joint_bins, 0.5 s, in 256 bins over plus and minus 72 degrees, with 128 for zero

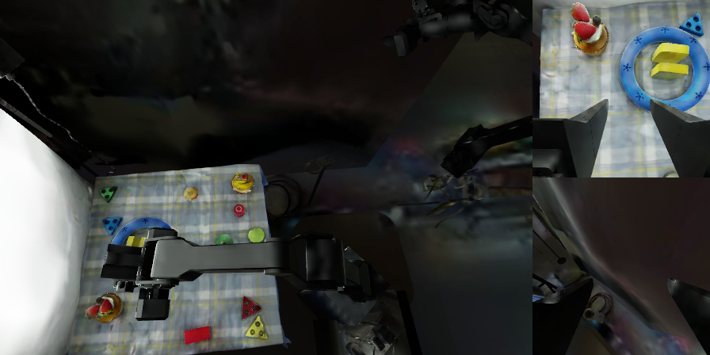R joints 0 70 74 -43 0 -1, 354 -251 277, 77 0 -64, 0 -100 1, 86. L joints 45 116 95 -44 -1 -2, 347 596 96, 30 32 -90, 73 -68 0, 49. Camera 110 460 817, 30 -29 -91, -69 -72 0

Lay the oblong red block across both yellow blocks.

128 128 128 128 128 128 255 154 103 90 142 133 138 158
